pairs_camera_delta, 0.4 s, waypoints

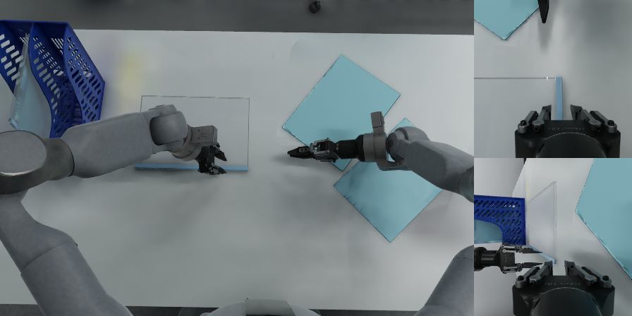R 149 -13 1258, -92 7 39, 39 29 87, 20. L -34 21 1267, 43 28 86, -3 95 -30, 33. Camera 1249, 0 -30 -96

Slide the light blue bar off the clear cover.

R: position x=+0 y=+0 z=+0 grip=-1 | L: position x=+1 y=+4 z=+15 rotation rx=+0.3 ry=-0.1 rz=+0.1 grip=-1
